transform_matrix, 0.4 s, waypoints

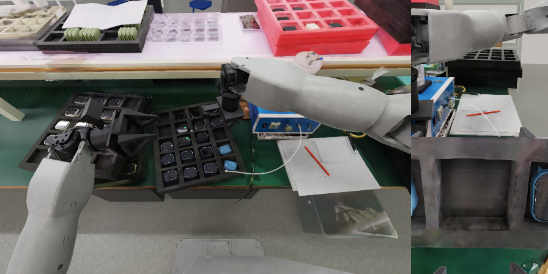R 547 -15 101, 0 0 -100, 97 26 0, 37. L 398 191 275, 11 -98 18, -99 -11 0, 54. Base. Head 0 58. Camera 164 61 596, 54 1 -84, 0 -100 -1
right matrix: -0.262 0.965 0.004 0.547 0.965 0.262 -0.004 -0.015 -0.005 0.003 -1.000 0.101; gripper: 0.037
left matrix: -0.022 -0.994 0.111 0.398 0.174 -0.113 -0.978 0.191 0.985 -0.002 0.175 0.275; gripper: 0.054
base: 0.000 0.000 0.000
head: 0.000 1.008

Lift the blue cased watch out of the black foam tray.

right matrix: -0.287 0.958 0.011 0.608 0.958 0.287 -0.002 0.011 -0.005 0.010 -1.000 0.077
left matrix: -0.024 -0.993 0.113 0.398 0.174 -0.115 -0.978 0.191 0.985 -0.003 0.175 0.275
head: 0.000 1.006
